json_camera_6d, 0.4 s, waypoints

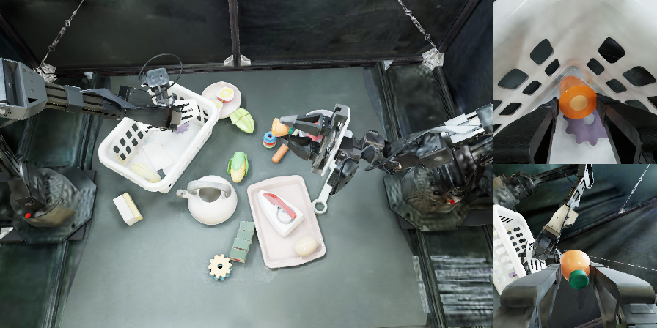R 71 -69 696, -97 -25 1, 18 -71 -68, 28. L -204 -128 986, -12 -15 98, 96 -27 7, 30. Camera 862, -2 -44 -90
{"right": {"position": [0.071, -0.069, 0.696], "rotation": [-0.178, 0.654, -0.736, 0.180, -0.713, -0.677], "gripper": 0.028}, "left": {"position": [-0.204, -0.128, 0.986], "rotation": [-0.257, -0.950, -0.180, 0.960, -0.273, 0.071], "gripper": 0.030}}

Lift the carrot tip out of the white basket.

{"right": {"position": [0.071, -0.069, 0.696], "rotation": [-0.177, 0.654, -0.736, 0.182, -0.713, -0.677], "gripper": 0.007}, "left": {"position": [-0.208, -0.130, 0.933], "rotation": [-0.058, -0.993, -0.106, 0.990, -0.071, 0.123], "gripper": 0.017}}
